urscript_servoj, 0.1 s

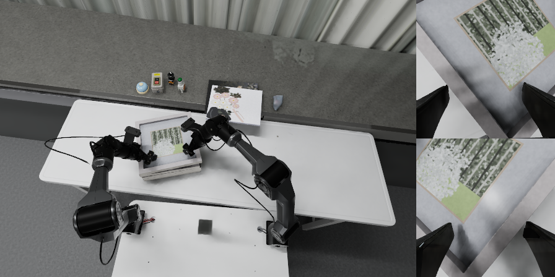R joints 47 116 -101 15 57 -14, 304 81 140, 9 43 -90, 80 -57 -19, 87. L joints 20 73 -43 -29 56 47, 249 278 137, 34 -30 -89, -34 -92 18, 98. Camera -110 6 1001, 46 1 -89, 7 -100 2
servoj([0.8213, 2.0250, -1.7652, 0.2650, 1.0021, -0.2515]) # right
rq_move(34) # right
servoj([0.3464, 1.2723, -0.7448, -0.5051, 0.9804, 0.8204]) # left
rq_move(3) # left

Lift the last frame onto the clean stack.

servoj([0.8328, 1.9899, -1.7423, 0.3596, 0.8780, -0.3318]) # right
rq_move(37) # right
servoj([0.2997, 1.3352, -0.7294, -0.5262, 0.9375, 0.8206]) # left
rq_move(5) # left
